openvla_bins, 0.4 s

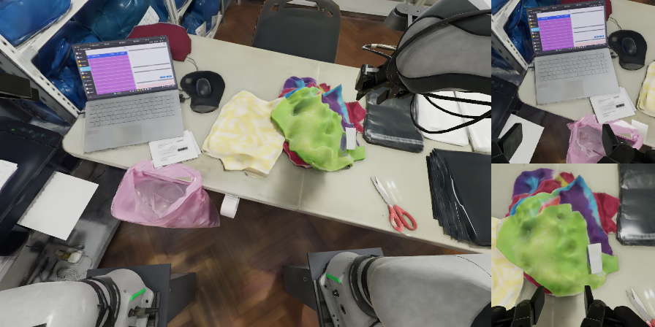R 313 -167 543, -2 20 98, 97 23 -3, 49. L -405 -115 369, -8 -9 99, 100 -4 8, 89. Camera 717, 3 -41 -91

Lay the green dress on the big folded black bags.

119 120 172 104 134 149 144 128 128 128 128 128 128 255
